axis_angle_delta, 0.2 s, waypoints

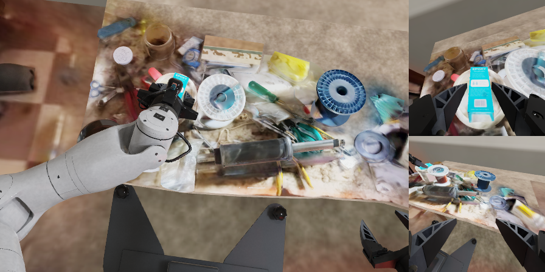R 259 -417 153, 75 30 -60, 38 -93 1, 80. L 533 91 112, 72 -2 -69, -21 -96 -19, 59. Camera 164 -32 977, 29 4 -96, 13 -99 0

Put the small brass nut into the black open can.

left position: -0.1 0.0 -0.1; rotation: -0.57 0.27 -0.78 0.1; gripper: 6.0
